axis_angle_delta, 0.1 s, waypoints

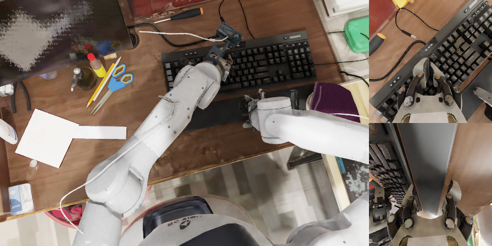R 387 -265 24, 35 -3 -94, -94 7 -35, 62. L 558 -238 56, 50 -56 -66, -75 -66 -1, 0. Camera 169 -6 1081, 21 -5 -98, -25 -97 0

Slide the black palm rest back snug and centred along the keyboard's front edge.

right position: 0.0 0.0 0.0; rotation: -0.05 -0.96 -0.28 0.3; gripper: 5.8
left position: -0.1 0.1 -0.2; rotation: 0.55 0.83 0.05 0.6
